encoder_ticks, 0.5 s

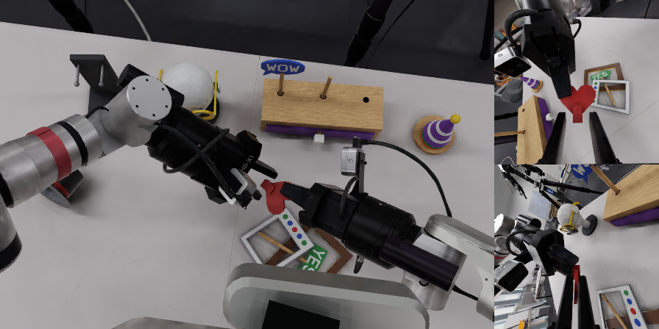R joints -31 -50 62 -90 -3 -16 8, 290 -39 140, 37 85 -37, 19 -46 -87, 5. L joints -53 35 -59 -62 123 54 -133, 304 11 128, -20 -81 -55, -78 47 -41, 32. Camera 129 11 934, 24 3 -97, 13 -99 0
1696,1477,2757,1027,2018,1864,2134,5,1442,2447,1379,1346,3442,2658,532,32

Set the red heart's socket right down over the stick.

1709,1442,2751,1014,1989,1879,2170,0,1443,2463,1384,1334,3446,2665,530,32
